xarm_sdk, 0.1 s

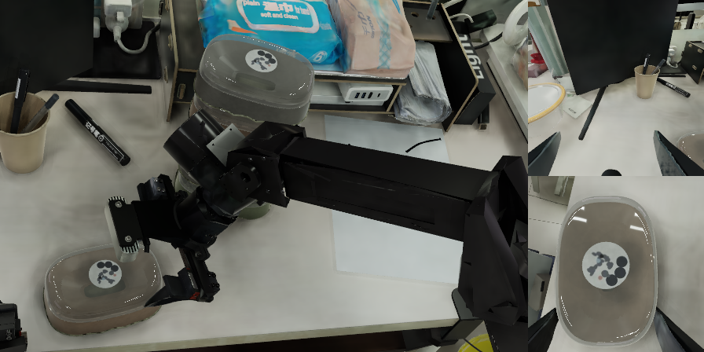R 313 109 41, -9 52 -85, 98 19 1, 84. L 244 328 143, 98 12 -13, 12 -99 -4, 88. Camera -105 192 772, 59 -27 -76, -17 -96 21
right.set_servo_cartesian([313.1, 109.0, 41.3, 179.4, -31.6, 101.3])
right.set_gripper_position(818)
left.set_servo_cartesian([243.7, 328.3, 142.5, -162.3, -82.4, -10.7])
left.set_gripper_position(850)

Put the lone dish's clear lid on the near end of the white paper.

right.set_servo_cartesian([313.4, 108.2, 44.2, 179.4, -31.5, 101.4])
right.set_gripper_position(719)
left.set_servo_cartesian([243.7, 328.3, 142.6, -162.3, -82.4, -10.6])
